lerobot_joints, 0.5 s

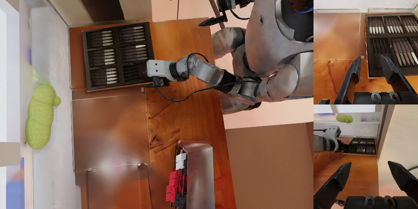R joints 56 -12 12 -44 3 -4 6, 160 -144 129, 94 14 -30, 14 -99 1, 82. L joints -19 -2 -22 -7 -22 48 40, 338 36 43, 80 1 -60, 1 -100 0, 41. Camera 323 249 841, -1 -16 -99, -100 9 0
{"right_j1.pos": 56.3, "right_j2.pos": -12.1, "right_j3.pos": 12.1, "right_j4.pos": -44.3, "right_j5.pos": 3.0, "right_j6.pos": -3.8, "right_j7.pos": 6.0, "right_grip.pos": 100, "left_j1.pos": -18.5, "left_j2.pos": -1.8, "left_j3.pos": -21.9, "left_j4.pos": -6.9, "left_j5.pos": -22.3, "left_j6.pos": 48.5, "left_j7.pos": 40.0, "left_grip.pos": 49}

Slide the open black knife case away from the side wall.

{"right_j1.pos": 56.3, "right_j2.pos": -12.1, "right_j3.pos": 12.1, "right_j4.pos": -44.3, "right_j5.pos": 3.0, "right_j6.pos": -3.8, "right_j7.pos": 6.0, "right_grip.pos": 100, "left_j1.pos": -22.2, "left_j2.pos": -3.3, "left_j3.pos": -19.1, "left_j4.pos": 0.9, "left_j5.pos": -23.2, "left_j6.pos": 48.5, "left_j7.pos": 39.5, "left_grip.pos": 49}
